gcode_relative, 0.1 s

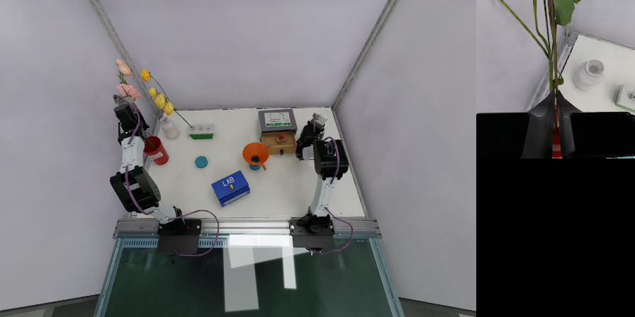R 510 -409 129, 75 -66 3, 66 75 -1, 16. L 444 501 253, 83 39 -41, 42 -91 -3, 4. Camera -170 0 962, 50 3 -87, 0 -100 -3

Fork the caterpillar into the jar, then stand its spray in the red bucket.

T1 G91 G1 X0.0 Y0.0 Z0.0 A0.0 B0.0 C0.0 S32.2
T2 G91 G1 X-3.0 Y-1.6 Z-11.2 A0.0 B0.0 C0.0 S0.0
